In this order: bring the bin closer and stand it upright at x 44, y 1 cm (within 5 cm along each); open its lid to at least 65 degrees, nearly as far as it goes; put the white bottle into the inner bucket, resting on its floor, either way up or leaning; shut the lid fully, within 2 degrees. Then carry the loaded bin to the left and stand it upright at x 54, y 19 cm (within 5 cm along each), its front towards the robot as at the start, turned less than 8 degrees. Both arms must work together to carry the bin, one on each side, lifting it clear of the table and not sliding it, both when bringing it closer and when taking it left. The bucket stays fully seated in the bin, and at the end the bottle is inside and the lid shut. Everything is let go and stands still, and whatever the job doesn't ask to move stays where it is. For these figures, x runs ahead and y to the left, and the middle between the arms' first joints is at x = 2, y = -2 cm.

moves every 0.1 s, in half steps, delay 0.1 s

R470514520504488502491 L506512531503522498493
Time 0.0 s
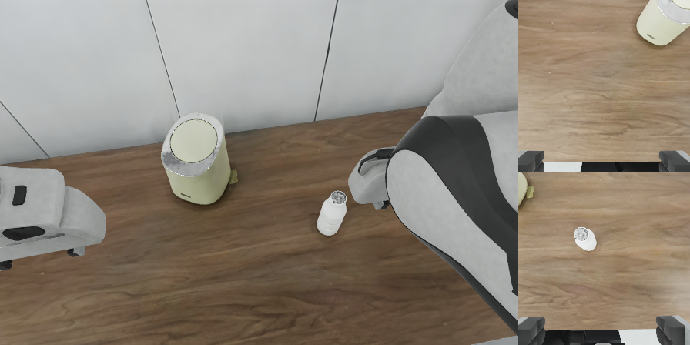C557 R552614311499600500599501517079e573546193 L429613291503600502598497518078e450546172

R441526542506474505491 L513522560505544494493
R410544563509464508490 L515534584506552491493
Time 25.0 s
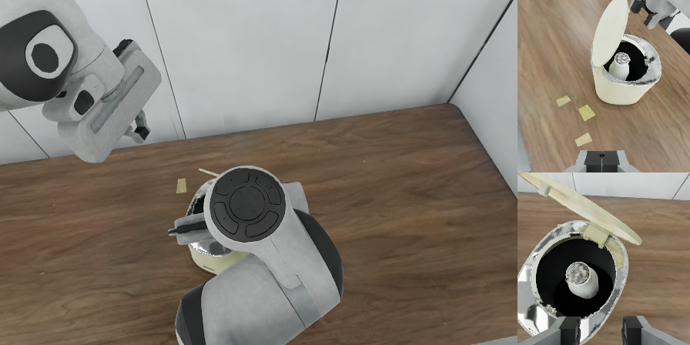C557 R493642314490593534595499531022e552541210 L453626348533594488465500406000e410552239

R520506500497444500500 L598498467
R518506501498442501495 L602498463
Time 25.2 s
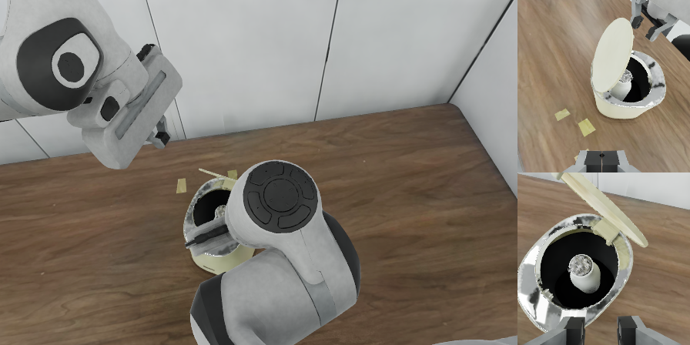C557 R494642314485594532589499546023e556540212 L461626345532594488465500406000e412551239

R517508502497442502495 L601498464
R516508501497444502490 L590500460
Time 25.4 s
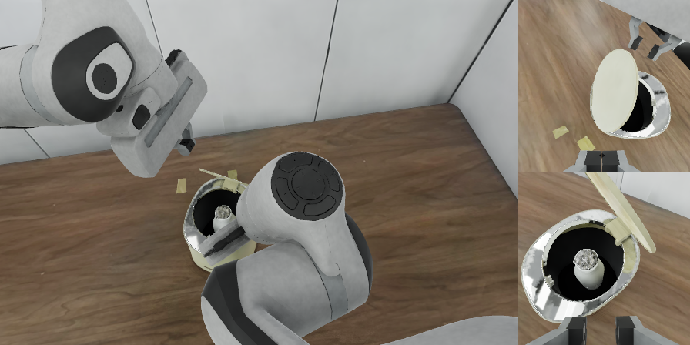C557 R496642315479594528576498565017e560539216 L472625341532594488465500406000e415549238

R514506502497444500495 L582502456
R514506502497444500495 L538510451
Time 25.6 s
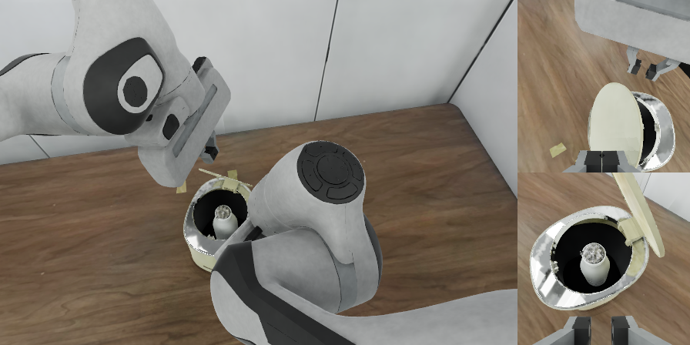C557 R498643315473594522561498579008e563538219 L482626337532594488465500406000e418547236

R515506504496444501500 L498520451
R508506504497468502496 L475532456
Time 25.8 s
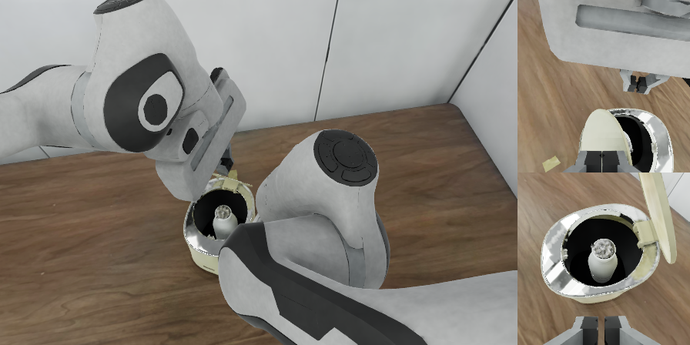C557 R499643315470594516542499591005e565538221 L485627332531594488465500406000e419546234

R501502502497492502495 L483540460
R495504496 L492546466
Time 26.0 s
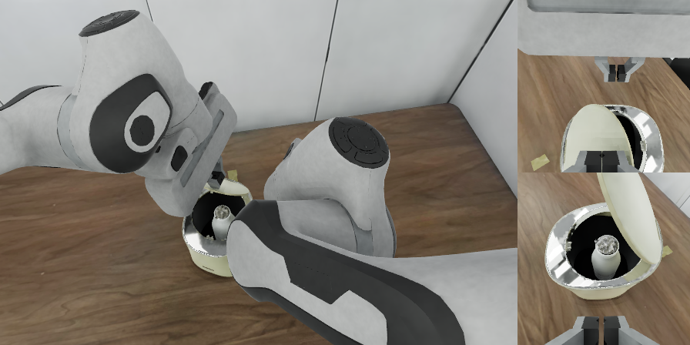C557 R500643316467594512535500594003e566538222 L482631327532594488465500406000e416546231

R498504497 L493546470
R502504499 L492548476
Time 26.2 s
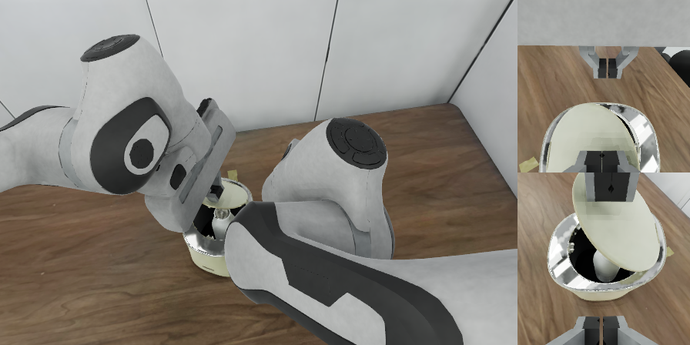C557 R500643316467594512534500594002e566538222 L481637323532594488466499406000e414546229

R502504499 L492552479
R500502500499500498505 L492552483
